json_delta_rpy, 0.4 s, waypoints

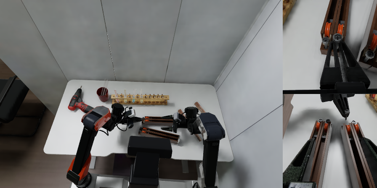R 329 -109 113, 4 97 -24, 100 -4 1, 64. L 362 34 64, 23 -90 -37, -97 -24 -1, 4. Camera -92 4 1042, 56 3 -83, 8 -100 1

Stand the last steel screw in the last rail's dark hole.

{"right": {"position": {"x": 0.0, "y": 0.4, "z": 0.8}, "rotation": {"roll": -0.2, "pitch": 0.0, "yaw": -0.1}, "grip": 0.69}, "left": {"position": {"x": -0.6, "y": -0.3, "z": -2.7}, "rotation": {"roll": 0.0, "pitch": 0.2, "yaw": 0.0}, "grip": 0.00}}
